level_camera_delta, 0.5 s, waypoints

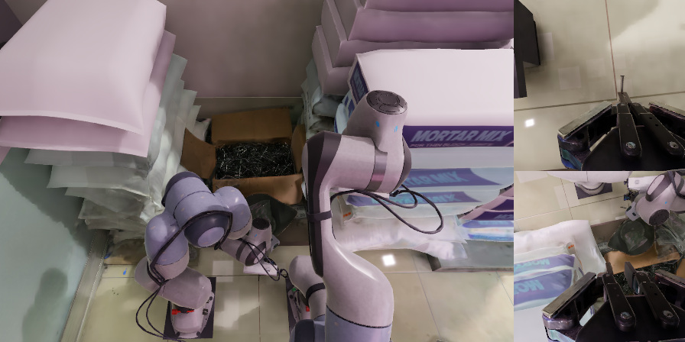R 233 658 384, 1 100 9, -99 0 15, 24. L 32 1282 274, 0 95 -32, -100 3 8, 2. Camera 1379, 1 84 54, 100 -2 0

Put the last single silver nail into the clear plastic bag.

R500500500500500500501 L493496492501500501498
